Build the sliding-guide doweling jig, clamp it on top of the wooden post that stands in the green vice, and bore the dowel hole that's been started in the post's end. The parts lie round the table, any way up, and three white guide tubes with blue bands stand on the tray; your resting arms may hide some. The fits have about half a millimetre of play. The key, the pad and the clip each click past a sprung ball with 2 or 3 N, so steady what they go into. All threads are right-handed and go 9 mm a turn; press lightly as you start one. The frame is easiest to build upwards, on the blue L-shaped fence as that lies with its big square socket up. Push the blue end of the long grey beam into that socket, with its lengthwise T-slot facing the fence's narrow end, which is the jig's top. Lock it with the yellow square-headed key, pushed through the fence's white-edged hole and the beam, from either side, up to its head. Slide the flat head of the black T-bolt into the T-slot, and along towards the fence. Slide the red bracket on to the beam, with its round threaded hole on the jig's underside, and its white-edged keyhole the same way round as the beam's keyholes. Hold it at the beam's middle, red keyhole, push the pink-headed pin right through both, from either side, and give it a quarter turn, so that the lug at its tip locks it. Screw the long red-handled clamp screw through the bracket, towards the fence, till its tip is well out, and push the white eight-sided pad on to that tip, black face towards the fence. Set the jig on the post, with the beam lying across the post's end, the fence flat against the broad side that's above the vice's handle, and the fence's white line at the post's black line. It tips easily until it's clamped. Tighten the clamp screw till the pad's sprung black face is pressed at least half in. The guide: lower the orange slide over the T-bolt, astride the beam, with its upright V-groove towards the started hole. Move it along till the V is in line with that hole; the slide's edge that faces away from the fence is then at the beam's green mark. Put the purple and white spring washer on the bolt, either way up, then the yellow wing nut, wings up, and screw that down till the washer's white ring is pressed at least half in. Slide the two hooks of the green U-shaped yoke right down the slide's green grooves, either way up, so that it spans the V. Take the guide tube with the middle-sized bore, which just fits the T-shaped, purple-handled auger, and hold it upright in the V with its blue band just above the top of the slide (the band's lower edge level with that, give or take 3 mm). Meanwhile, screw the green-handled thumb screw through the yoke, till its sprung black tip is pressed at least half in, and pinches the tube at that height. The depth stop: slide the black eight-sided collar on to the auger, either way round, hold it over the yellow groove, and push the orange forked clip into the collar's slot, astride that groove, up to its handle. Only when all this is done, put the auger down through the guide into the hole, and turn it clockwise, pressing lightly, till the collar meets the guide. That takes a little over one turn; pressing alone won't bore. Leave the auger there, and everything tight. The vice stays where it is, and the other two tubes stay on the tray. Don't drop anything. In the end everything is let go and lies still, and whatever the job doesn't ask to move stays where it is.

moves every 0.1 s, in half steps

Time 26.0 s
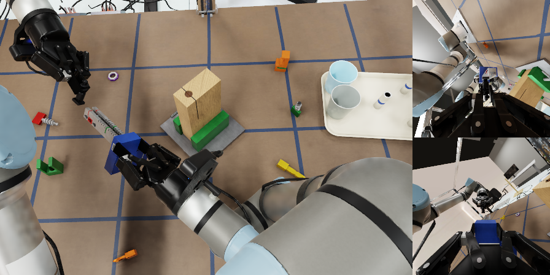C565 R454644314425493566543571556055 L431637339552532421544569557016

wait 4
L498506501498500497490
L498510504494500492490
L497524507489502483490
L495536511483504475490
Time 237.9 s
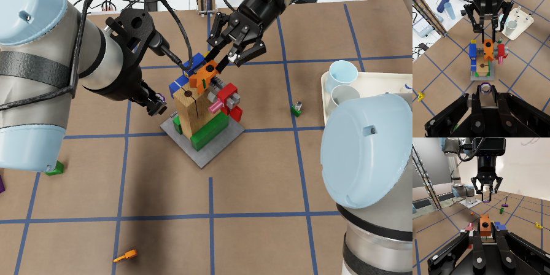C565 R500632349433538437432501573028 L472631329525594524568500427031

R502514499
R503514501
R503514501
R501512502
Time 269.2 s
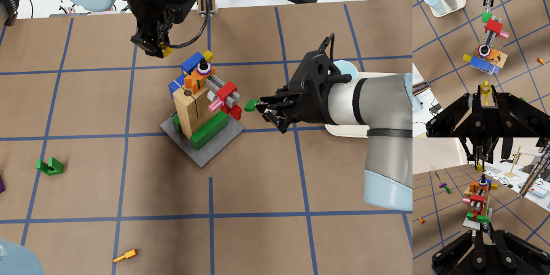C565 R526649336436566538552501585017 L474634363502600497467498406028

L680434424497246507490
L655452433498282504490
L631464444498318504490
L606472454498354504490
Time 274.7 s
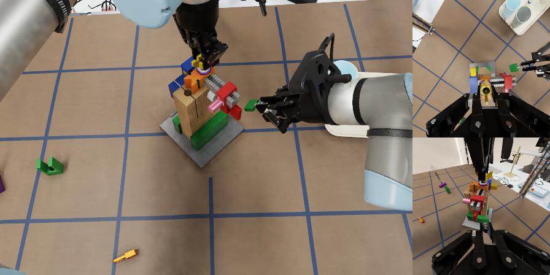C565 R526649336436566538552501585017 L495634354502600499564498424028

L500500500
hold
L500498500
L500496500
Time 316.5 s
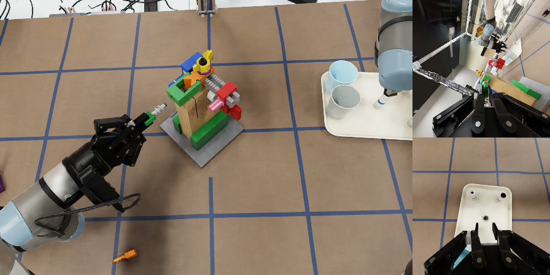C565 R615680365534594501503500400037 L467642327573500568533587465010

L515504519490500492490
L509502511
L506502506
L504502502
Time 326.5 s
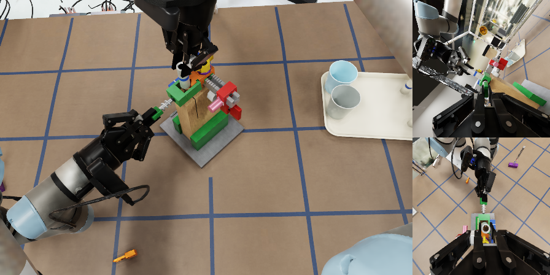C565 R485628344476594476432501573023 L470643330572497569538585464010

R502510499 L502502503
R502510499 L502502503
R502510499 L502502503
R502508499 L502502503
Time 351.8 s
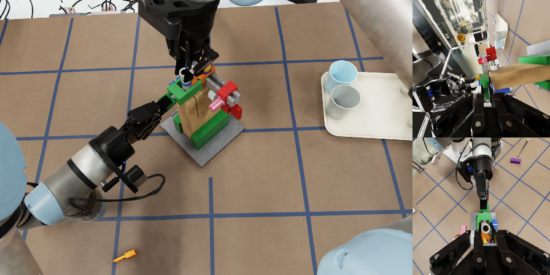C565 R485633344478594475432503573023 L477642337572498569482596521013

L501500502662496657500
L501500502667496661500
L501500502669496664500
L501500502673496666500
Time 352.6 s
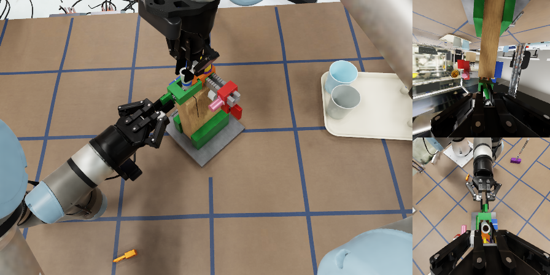C565 R486633345478594476432503573023 L477642337572499570431515571015

L499500498471500471500
L499500498481500482500
L499500498491500489500
L499500498495500496500
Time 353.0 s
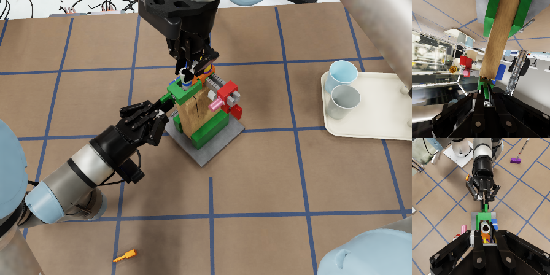C565 R486633345478594476432503573023 L477642337572499570433528569012

hold
hold
hold
R500500500500500500514 L499500498500500500513
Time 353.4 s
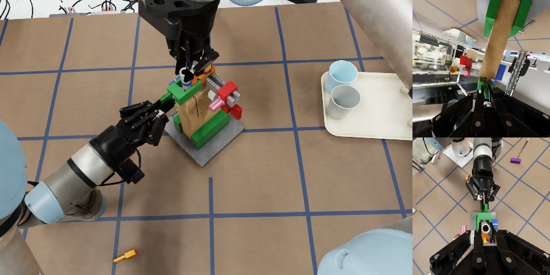C565 R486633345478594476432503573023 L477642337572499570433529569012

R500500500500500500512 L499500498500500500513
R500500500500500500512 L499500498500500500513
R500500500500500500512 L499500498500500500513
R500502500500500500509 L499500498500500500505
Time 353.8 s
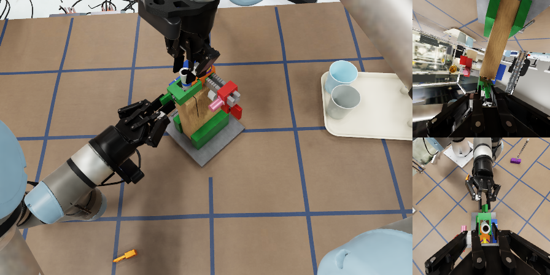C565 R485633344478594475432503573035 L477642337572499570433529569025

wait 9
R502488503 L492500491
R506476506 L483500482
R512448514 L460500462503500501540
R519426521 L440498442506498501540
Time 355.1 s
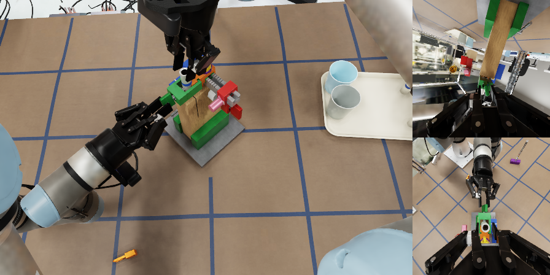C565 R486630345478594476432503573035 L475642335572499570433528569025

R534424518498498501513 L420472438522490504540
R545430513497498502513 L408446441540482510540
R571460498495496503513 L395400454564474517540
R593486484493494504513 L386362465583466524539
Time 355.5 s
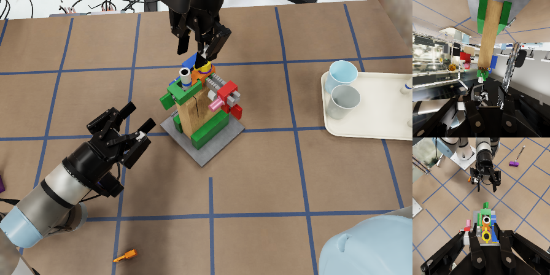C565 R491623347478594474431503572047 L464636328567490573428516568064

R624518463490492507500 L380334474595462528524
R652544447488490508500 L377316478603460532523
R673564435487488509500 L367326480604460534517
R687576427486488512500 L357340477601462536505
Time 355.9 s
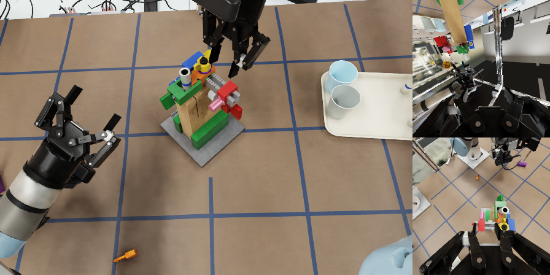C565 R508627341476592469428504569048 L449615325558467575418480554087

R696582423486486512500 L339376470600464539500
R698586419484486513500 L321408465598466543500
R700588418484486513500 L302444459600466546500
R703588418484486513500 L289470453602468552500
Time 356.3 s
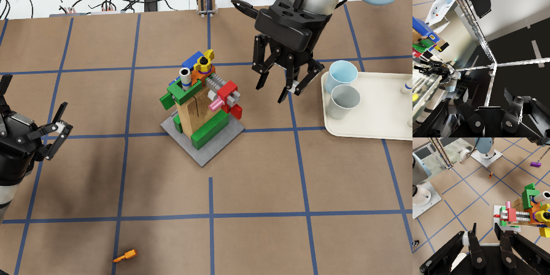C565 R532637332474589462424505564048 L428602322554446565418449526087

R703588418484486513500 L279488450601470558500
R703588418486486514500 L273498447601470562500
R702588417486486514500 L270506446599472566500
R702588417484486513500 L269508445596474568500
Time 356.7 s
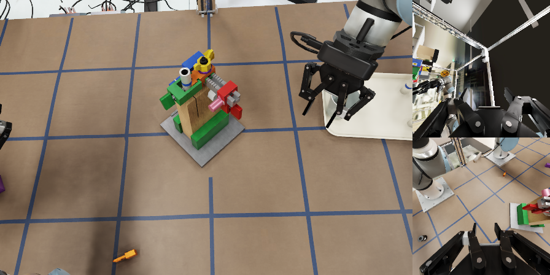C565 R556648323471584455420505560048 L401601316561436547433427488087

R702588417484486513500 L272510445592476573500
R702588417484486513500 L274512446587478574500
R702588417486486512500 L289530450581480576500
R702588417484486513500 L304548455574482576500
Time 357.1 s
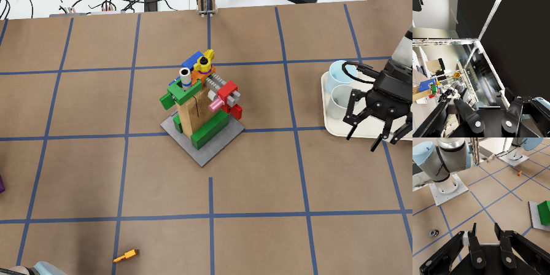C565 R581658313470580448416504554048 L374602310576443531460421454087

R702590417484486513500 L333588462568484577500
R703590418484486513500 L356622468564484578500
R704590417484486513500 L381662473563484583500
R704590417484486513500 L396692478562484591500
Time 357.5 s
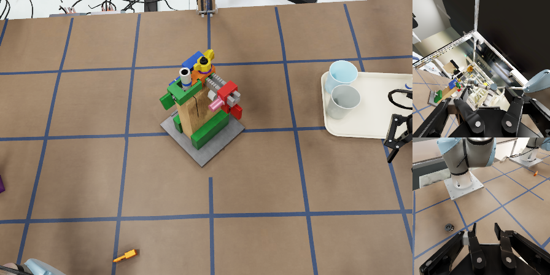C565 R605669303470575441413503549048 L356615306590463524489429431087

R698590419484486513500 L407714480560484597500
R694588419484486513500 L412726484556484602500
R669584426486488512500 L413732485552482607500
R649580432488490511500 L415732484546482609500
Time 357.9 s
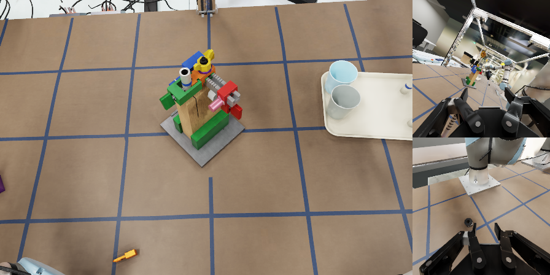C565 R628679294470570435410502544048 L346642303597498525521450416087

R608576443491492508500 L416732486541480612500
R576572452494496506500 L415730487536480615500
R544562461 L429722494530480610500
R522554471 L445714500525480606500
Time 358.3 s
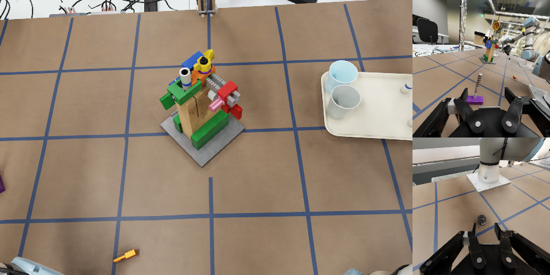C565 R639688288469567433409500542048 L336671302586537536545480413087

R508538480 L480684513518484577500
R504524488 L511656524511490553500
R502514492 L528616527505494530500
R501508494 L535584527503498515500
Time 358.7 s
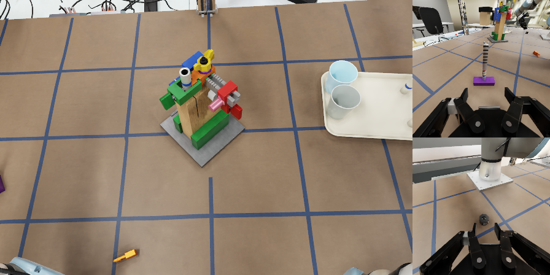C565 R640691287469567433409500542048 L336690304571556543553498415087

R501504497 L529554519502498506500
L520534513
L513518506
L508510504
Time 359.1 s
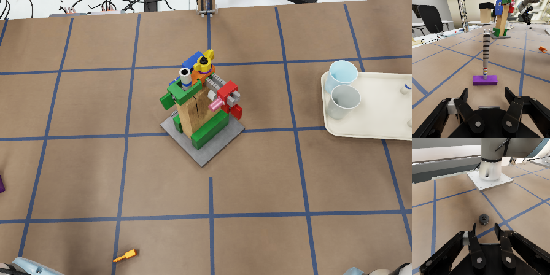C565 R640691286469567433409500542048 L338695306570557544553499415087

L506506501
L504504502
L503504501
hold
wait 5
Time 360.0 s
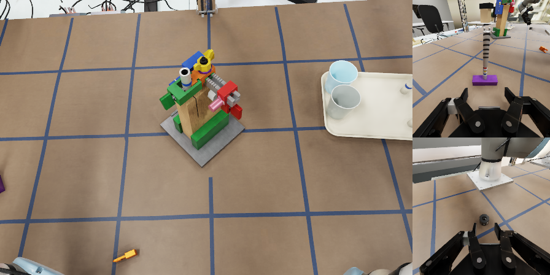C565 R640692286469567432409500542048 L339696306570557544553499415087

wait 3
R496510491500502500500 L510506508
R491520479500506500500 L522512514501502502500
R483536463500508500500 L541522526
R476550449500510500500 L555532536
R476550449500508500500 L557532535
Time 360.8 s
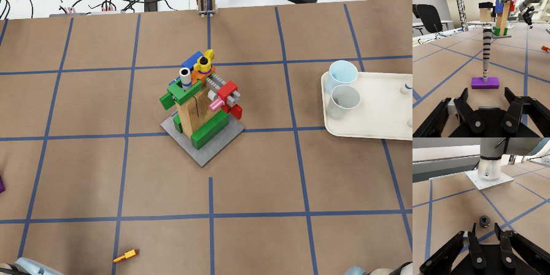C565 R638695283467567433410500544048 L343698308570557543553500415087

R478544452 L552530531
R483534463 L540522524
R488524474 L528516517
R492514484500500500460 L517510511500502500460
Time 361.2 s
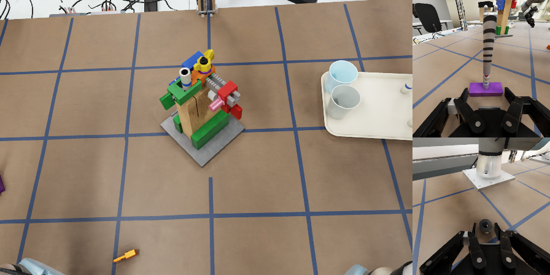C565 R636700278466567434411500546048 L348701312570557543552500415087

R496508491500500500460 L509506506500502500460
R498504494500500500460 L504504502500502500460
R498502497
R499500498500500500466 L498500501500500500460
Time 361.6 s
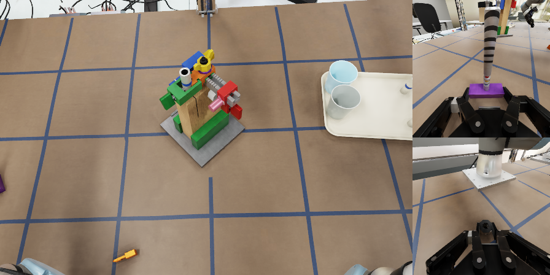C565 R636701277466566434411500546033 L349702312570557543552500415081

R499500498500500500467 L498500501500500500460
R499500498500500500467 L498500501500500500460
R499500498500500500467
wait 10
R499488498 L500488500
R499476498 L500476500
R499440498 L500428500
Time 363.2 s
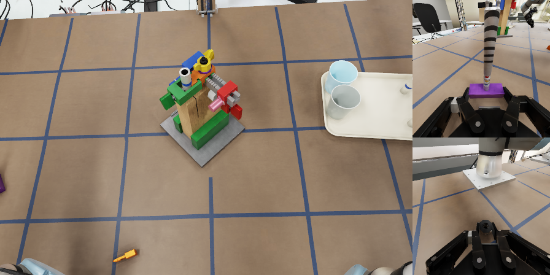C565 R636700277466566434411500546033 L349701312571557543552499415081

R499406498 L498382501
R494386509504500495490 L506352501479500468490
R487376516509498492490 L516336502459498434490
R462378544516496485490 L530332502437498405490
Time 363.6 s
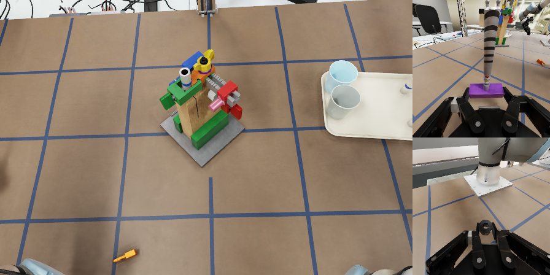C565 R635687278467568434411500546033 L350686312577551539552487415081

R437382571523494477490 L541330504419498386490
R409386601532494472490 L548330504405502378490
R389388622538492470490 L552330506397504377490
R375390638543492471490 L553330508389510377490
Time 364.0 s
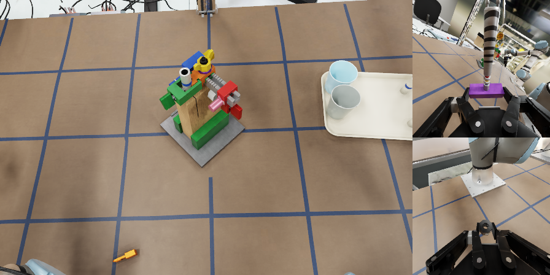C565 R626674288476578442410505543033 L356666312595520526532436430081

R368390645547490473490 L552332509384514380490
R363390648549490477490 L554334510379520383490
R360390651551490478490 L555336511376526385490
R351392644551490483490 L570348516373532388490
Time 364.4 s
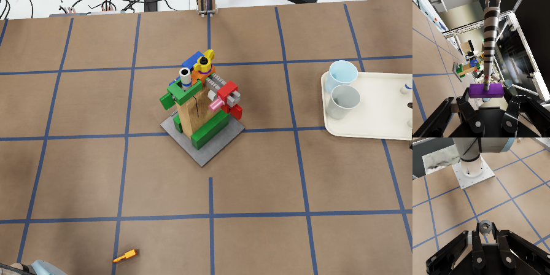C565 R610661306487590458409506541033 L364647313596481519487405471081

R342394638553490486490 L584360518371536389490
R331398624554488491490 L604388522369540390490
R318400613554488495490 L623414526368544391490
R312404603555486500490 L636444527366548392490
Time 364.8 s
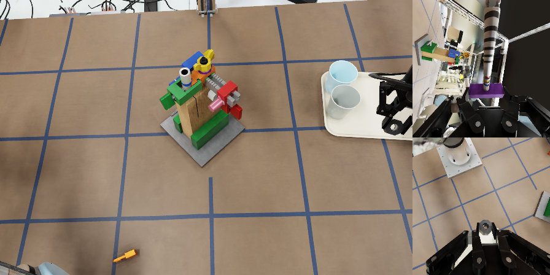C565 R591649322493597478407502537033 L376632316583450524445421526081

R306406595554486502490 L647466530364552393490
R298410583553486508490 L652482531365556395490
R294412572553484511490 L655492531365560395490
R286418553553484515490 L657498530365562395490
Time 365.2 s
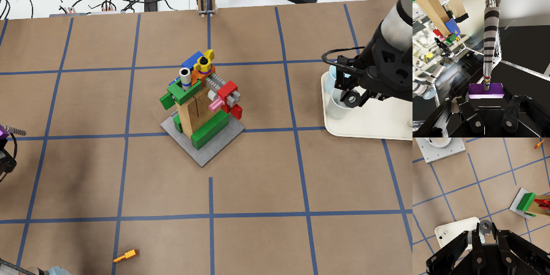C565 R567639333492600500405492531033 L394629319564435541433478571081

R280424538553482518490 L659500529365562395490
R275430520550480522490 L660502528365562395490
R273436505549480523490 L661504530365562395490
R272442486547478527490 L663506529365560395490
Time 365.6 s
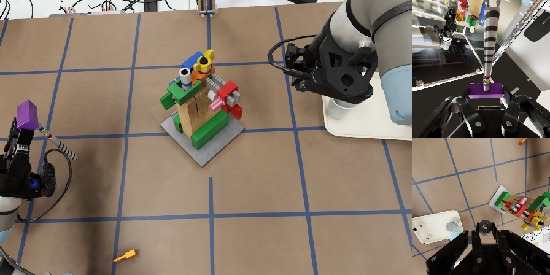C565 R541630337483597520404479521033 L413628323548439563459548578081

R272448471546476529490 L663508529364560396490
R275456447544474533490 L656510526370554402490
R281462427540474536490 L648510524376550407490
R285468407540472538490 L622510517397540424490
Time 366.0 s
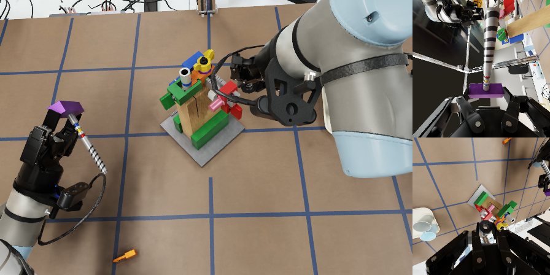C565 R514625332469588535407464506033 L432629327544460580505590543081

R289472395537470541490 L598510514417530440490
R296474384535468542490 L565506507446520462490
R299476374533466543490 L541504504467512476490
R313482367529466543490 L522502500482506488490
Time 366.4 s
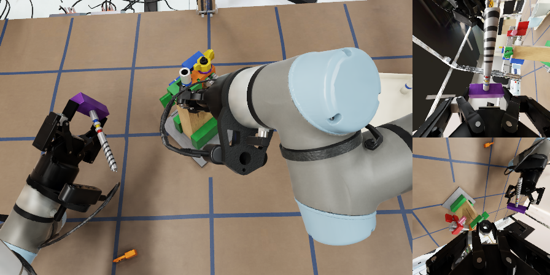C565 R489621320450575542415450488033 L441630328545474585526595515081

R324484362526466543490 L510500501492502496490
R348496375520468537490 L504498499
R365504390518472534490
R390518422511480524490
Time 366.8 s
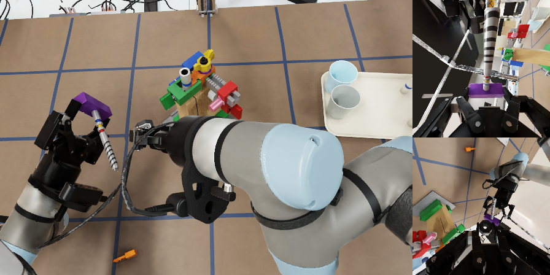C565 R470620305433562541426439472033 L442630328546475585528595513081

R411530449507486514490
R435530471504492509490
R454528485
R473520492
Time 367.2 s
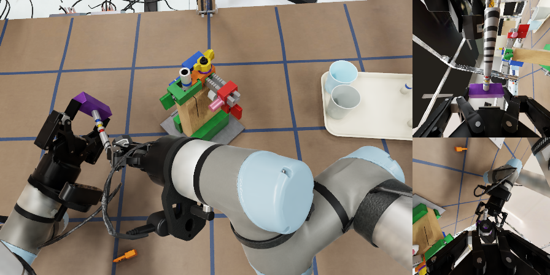C565 R461623301428557540431436467033 L442630328546475586528595513081

R485514496
R493508497
R496506498
R498504497
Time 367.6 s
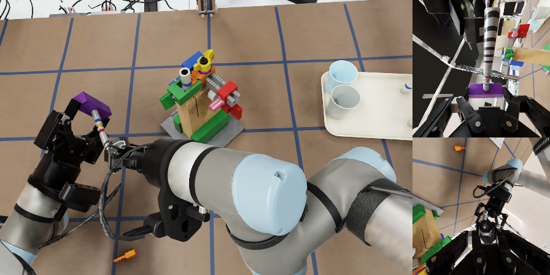C565 R460624301428557540431435467033 L442630328545475586528595513081

R498504497
R498504497
R499504498
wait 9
R503498493
R504498488
R511496476
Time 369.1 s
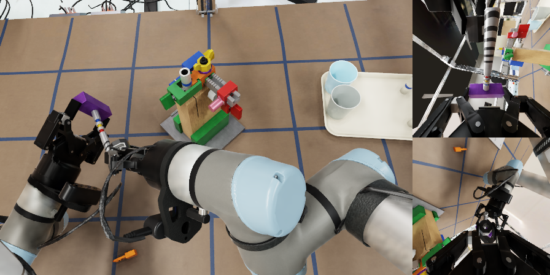C565 R460625300428557539431435467033 L442630328545475586528595513081

R514494467
R518496459
R521496452
R517502450499502498490
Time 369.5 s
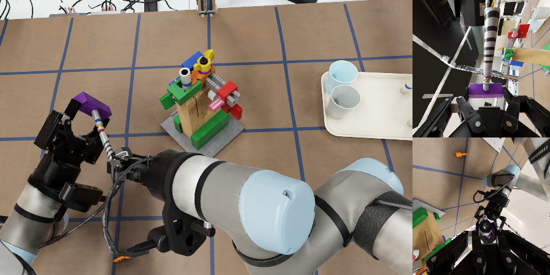C565 R461625295428557539431435467033 L442630328546475586528595513081

R513508448
R502518453
R492526459
R484530472
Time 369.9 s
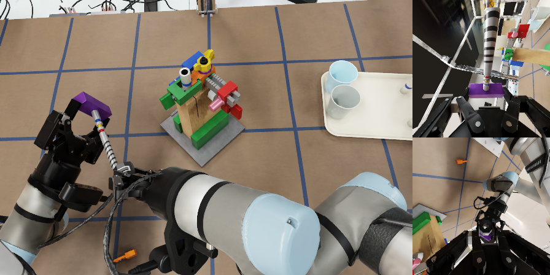C565 R462627289428557539431436468033 L442630328546475586528595513081

R476532482
R477528491
R481522496
R487514499
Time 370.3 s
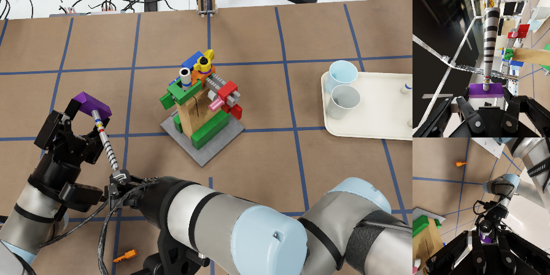C565 R459630288428557539431436468033 L442630328546475586528595513081

R491508501
R496504501
hold
hold
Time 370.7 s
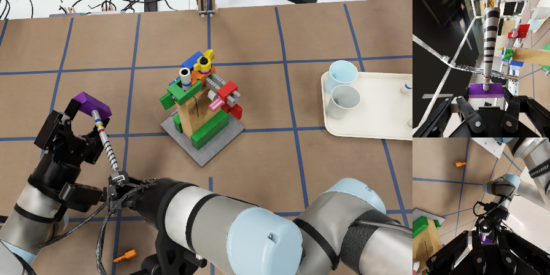C565 R459631288428557540431436468033 L442630328546475586528595513081

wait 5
R499498503
R499498506
R498498508
R498500508498500501490
R500500507
R500500507
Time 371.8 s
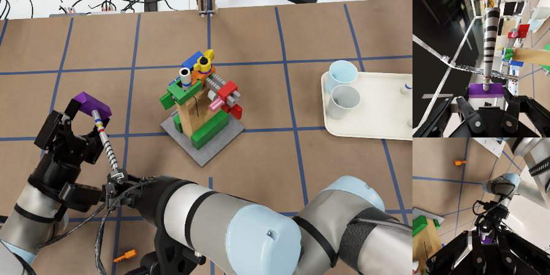C565 R458631288428557540431435468033 L442630328546475586528595513081

R498502508
R498502508
R498502508
R498502508
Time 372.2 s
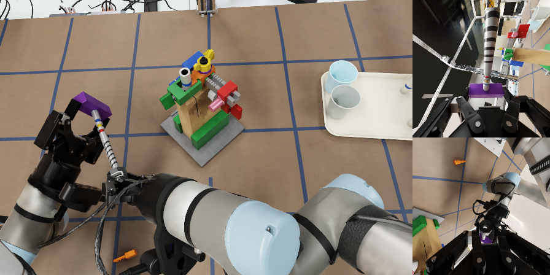C565 R458631289428557539431435468033 L442630328546475586528595513081

R498502508
R498502508
R498502508
R497500509
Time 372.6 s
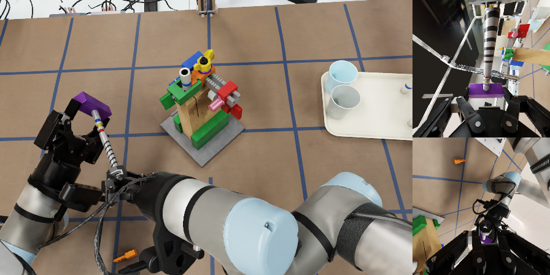C565 R458631290428557539431435468033 L442630328545475586528595513081

R497500509
R497500509
R497500509
R498500508
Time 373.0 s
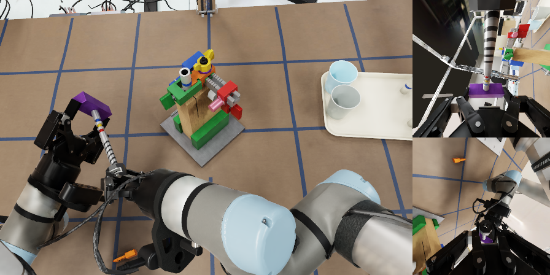C565 R457631291428557539431435468033 L442630328545475586528595513081

R498500508
R497498509
R497498509
R497498507
